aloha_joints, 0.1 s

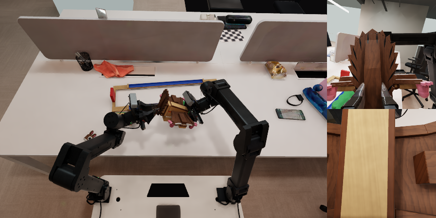R joints 16 113 102 -83 -66 -81, 308 -51 212, -29 87 -39, 95 21 -23, 31. L joints -18 85 35 74 52 -32, 304 55 289, 27 -93 25, -95 -21 24, 22. Camera -93 41 915, 53 -2 -85, 0 -100 2
[-0.306, 1.491, 0.618, 1.293, 0.913, -0.554, 0.25, 0.282, 1.980, 1.787, -1.449, -1.156, -1.412, 0.36]

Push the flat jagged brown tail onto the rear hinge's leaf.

[-0.316, 1.499, 0.611, 1.251, 0.947, -0.559, 0.00, 0.302, 1.975, 1.789, -1.442, -1.216, -1.420, 0.00]
